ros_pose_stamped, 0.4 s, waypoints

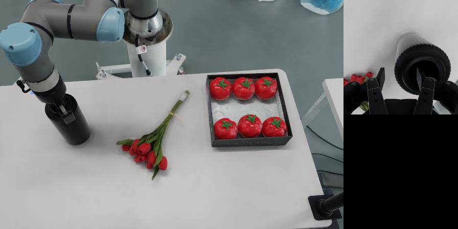R 575 50 198, 0 0 -100, -48 -88 0, 54. Camera 834 496 973, -44 -19 -88, -41 91 1
pose: {position: {x: 0.5753, y: 0.0496, z: 0.1980}, orientation: {x: -0.969, y: 0.248, z: -0.001, w: 0.001}}
gripper: {position: 0.0543}

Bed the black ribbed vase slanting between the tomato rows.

pose: {position: {x: 0.5750, y: 0.0497, z: 0.1804}, orientation: {x: -0.969, y: 0.247, z: 0.001, w: 0.000}}
